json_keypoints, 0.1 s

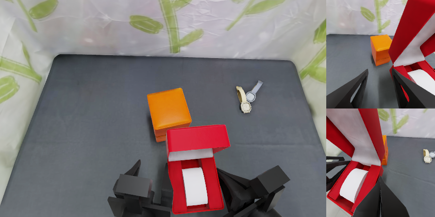R 392 -138 175, 73 40 -55, 35 -91 -20, 0. L 410 2 180, 85 -21 -49, -19 -98 9, 56. Base. Camera 389 -19 552, 38 -2 -92, -4 -100 1
{"right": {"points": [304.2, -186.5, 240.4, 388.7, -129.1, 176.6, 395.7, -147.4, 172.6]}, "left": {"points": [308.5, 27.1, 238.2, 403.1, -35.4, 183.4, 417.5, 39.2, 176.2]}, "base": [0.0, 0.0, 0.000]}

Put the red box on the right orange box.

{"right": {"points": [326.6, -184.7, 262.8, 409.3, -125.0, 198.9, 417.0, -143.0, 195.0]}, "left": {"points": [324.4, 29.1, 258.5, 420.9, -31.9, 204.9, 433.3, 44.5, 196.7]}, "base": [0.0, 0.0, -0.001]}
